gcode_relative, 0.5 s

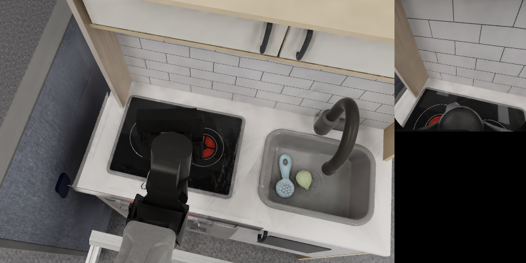R 395 32 160, 88 22 -41, 24 -97 -1, 59. Camera 156 -70 816, 35 8 -93, 21 -98 0

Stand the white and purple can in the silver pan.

G91 G1 X-3.9 Y-1.7 Z-22.2 A0.0 B-0.1 C0.1 S46.2
